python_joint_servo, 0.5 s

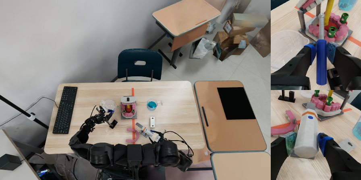R joints -7 34 -40 51 -1 6 61, 200 -117 76, 65 75 -15, 76 -61 23, 32. L joints -28 -47 59 57 -35 -34 -22, 352 156 125, 58 -70 -41, -77 -64 1, 16. Camera -113 7 1295, 49 -2 -87, -2 -100 1
right.servo_j([-0.128, 0.590, -0.701, 0.884, -0.012, 0.106, 1.069])
right.gripper.move(0.032)
left.servo_j([-0.494, -0.826, 1.021, 1.002, -0.608, -0.589, -0.382])
left.gripper.move(0.016)

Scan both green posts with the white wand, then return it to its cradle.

right.servo_j([-0.085, 0.536, -0.715, 0.768, -0.032, 0.083, 1.122])
right.gripper.move(0.000)
left.servo_j([-0.494, -0.823, 1.024, 0.988, -0.600, -0.592, -0.396])
left.gripper.move(0.000)
